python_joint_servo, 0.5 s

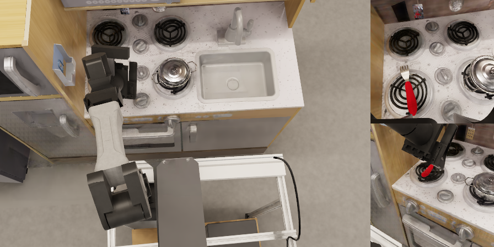R joints 12 71 44 -23 14 16, 303 35 111, 67 -11 -73, -15 -99 1, 65. Camera -141 -126 1128, 30 -2 -95, -6 -100 0
arm.servo_j([0.215, 1.232, 0.768, -0.396, 0.252, 0.274])
arm.gripper.move(0.065)

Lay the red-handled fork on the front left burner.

arm.servo_j([0.209, 1.222, 0.775, -0.425, 0.268, 0.289])
arm.gripper.move(0.066)
